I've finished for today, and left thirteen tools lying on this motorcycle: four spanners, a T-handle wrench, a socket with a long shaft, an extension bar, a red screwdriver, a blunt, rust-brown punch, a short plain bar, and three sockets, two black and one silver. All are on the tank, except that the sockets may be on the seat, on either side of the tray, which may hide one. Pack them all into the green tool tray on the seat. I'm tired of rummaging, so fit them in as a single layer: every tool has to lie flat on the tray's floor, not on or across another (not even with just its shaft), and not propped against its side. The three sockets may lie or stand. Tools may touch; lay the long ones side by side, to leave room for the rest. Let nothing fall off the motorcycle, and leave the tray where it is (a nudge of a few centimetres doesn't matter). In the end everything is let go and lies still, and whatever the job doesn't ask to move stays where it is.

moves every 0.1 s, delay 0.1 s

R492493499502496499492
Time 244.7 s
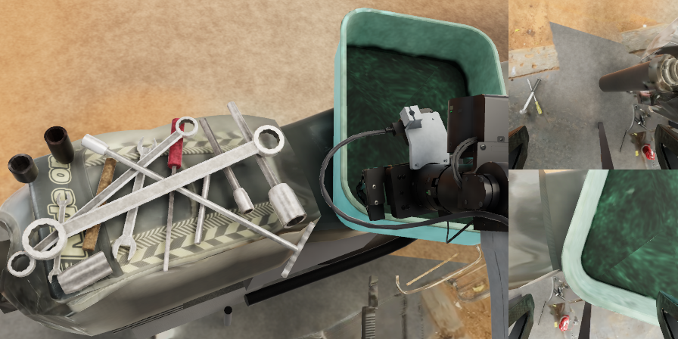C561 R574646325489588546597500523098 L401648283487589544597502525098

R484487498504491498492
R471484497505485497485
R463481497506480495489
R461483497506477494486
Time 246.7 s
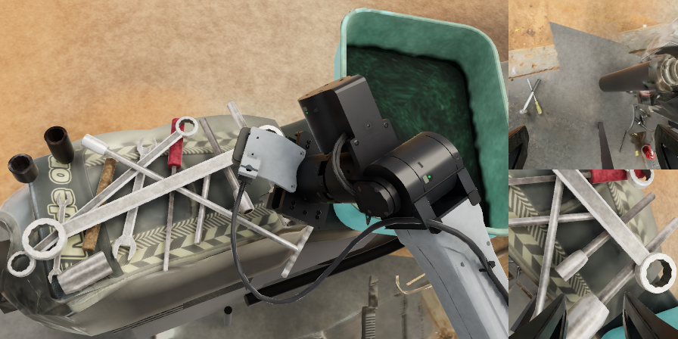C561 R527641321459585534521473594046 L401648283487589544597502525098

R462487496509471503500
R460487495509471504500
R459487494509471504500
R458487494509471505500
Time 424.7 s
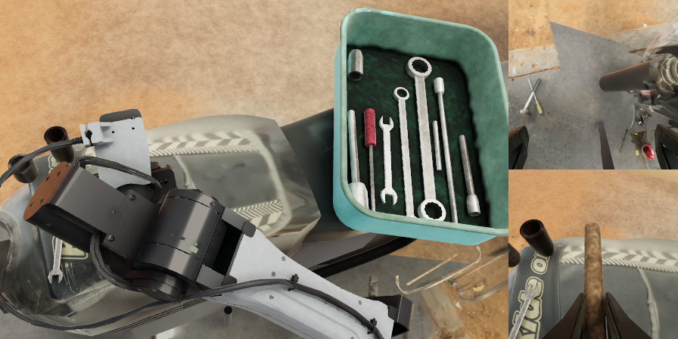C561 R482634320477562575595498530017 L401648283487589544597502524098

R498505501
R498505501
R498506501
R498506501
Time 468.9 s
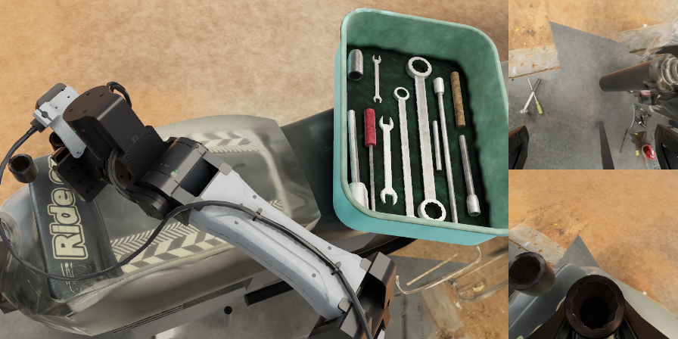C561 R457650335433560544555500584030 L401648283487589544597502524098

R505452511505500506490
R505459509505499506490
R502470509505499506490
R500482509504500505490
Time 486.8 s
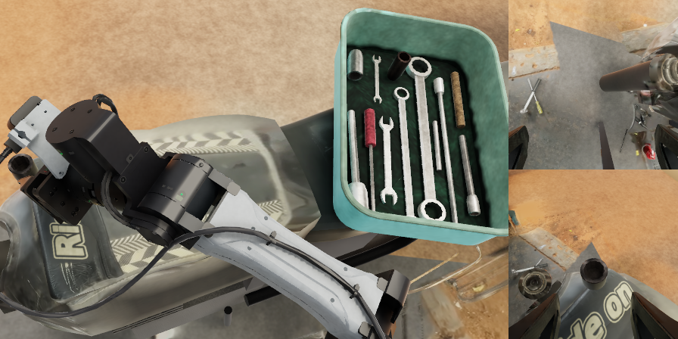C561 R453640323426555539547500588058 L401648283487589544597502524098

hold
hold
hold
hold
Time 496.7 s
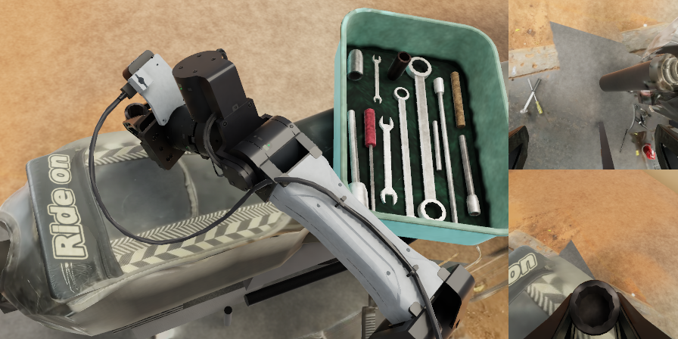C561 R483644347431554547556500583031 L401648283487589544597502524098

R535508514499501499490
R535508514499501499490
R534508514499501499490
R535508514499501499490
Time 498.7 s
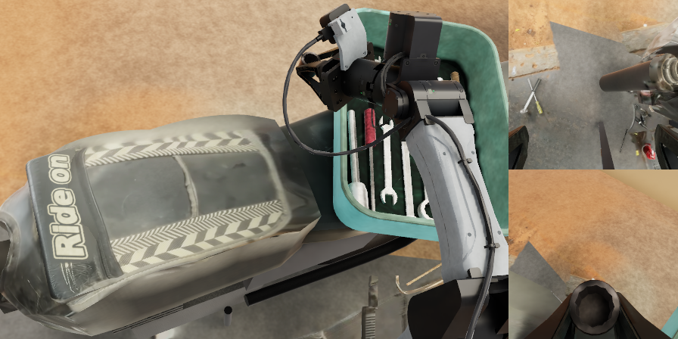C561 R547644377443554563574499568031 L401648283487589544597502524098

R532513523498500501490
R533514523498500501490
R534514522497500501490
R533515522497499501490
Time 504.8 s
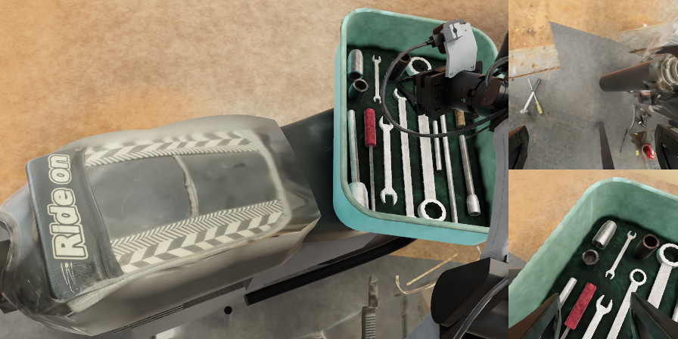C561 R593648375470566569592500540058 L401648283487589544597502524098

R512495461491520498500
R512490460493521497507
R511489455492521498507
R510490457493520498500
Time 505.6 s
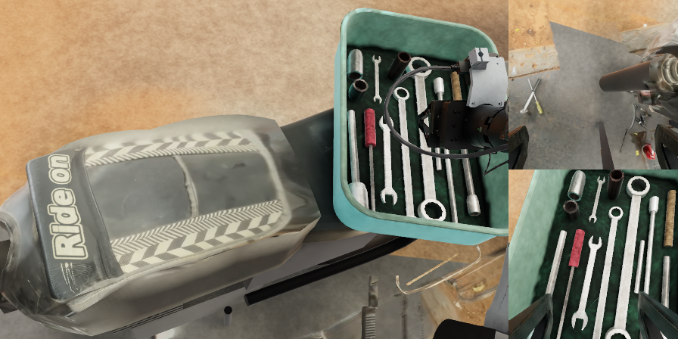C561 R599644352494579562600501507069 L401648283487589544597502524098

R508492470497513498500
R507492473498510499500
R506493475499509499500
R505492478500508499500
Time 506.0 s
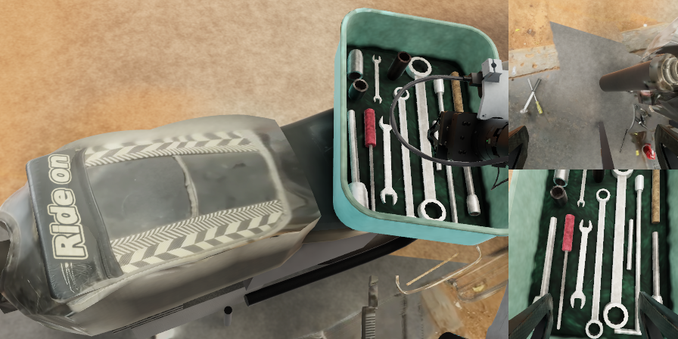C561 R601642345500581558600501498069 L401648283487589544597502524098

R503493480500507499500
R502495480499506499500
R502496481499506499500
R503496481499506499500
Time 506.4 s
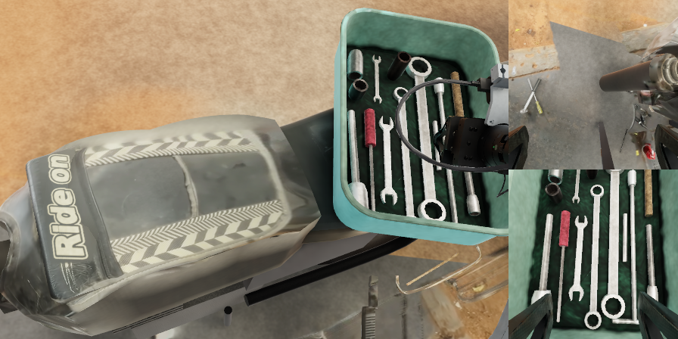C561 R602641342502581558600501495069 L401648283487589544597502524098

R502496482499506499500
R502496485499505499500
R501497487500504499500
R501496489501504499500
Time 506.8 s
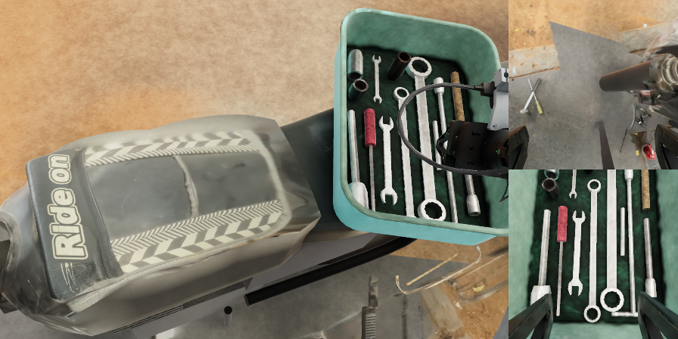C561 R602641340503582557600501493069 L401648283487589544597502524098

R501496490501504499500
R500496490500503499500
R501497490500503499500
R500497491500503499500
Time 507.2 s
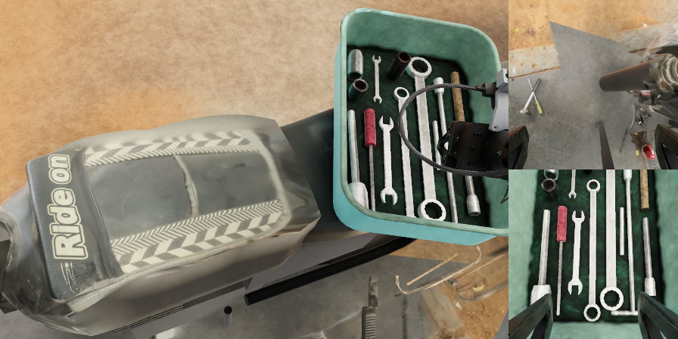C561 R602640339504582557600501492069 L401648283487589544597502524098

R500499494
R501502497
R500504499
R500503500
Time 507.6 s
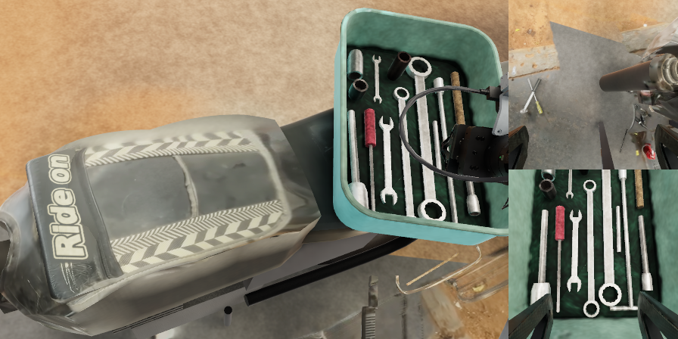C561 R603639337506582558599500490069 L401648283487589544597502524098

hold
hold
hold
hold
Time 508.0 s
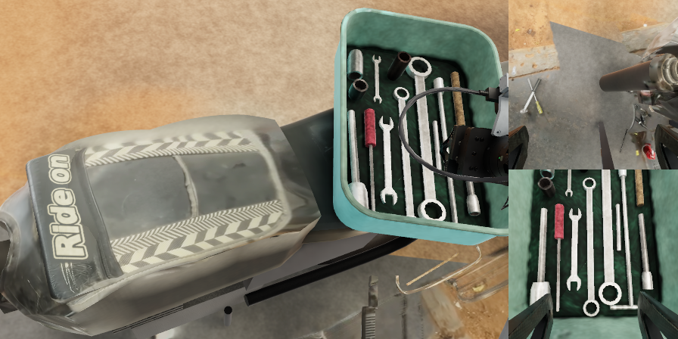C561 R603640337506582557599500490069 L401648283487589544597502524098

hold
hold
hold
hold
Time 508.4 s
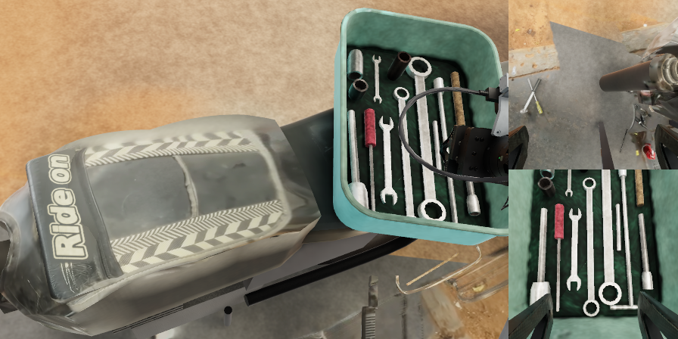C561 R603640337506582557599500490069 L401648283487589544597502524098

hold
hold
hold
hold
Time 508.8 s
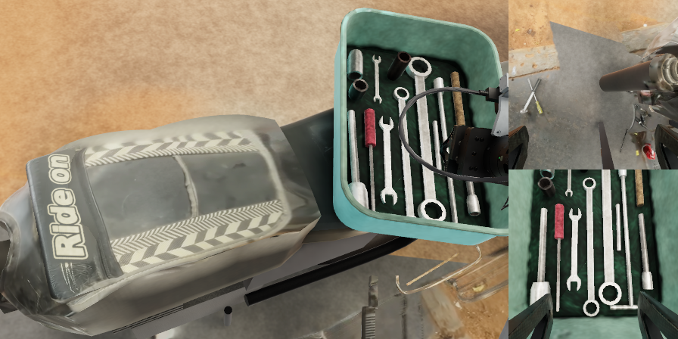C561 R603640337506582557599500490069 L401648283487589544597502524098

done
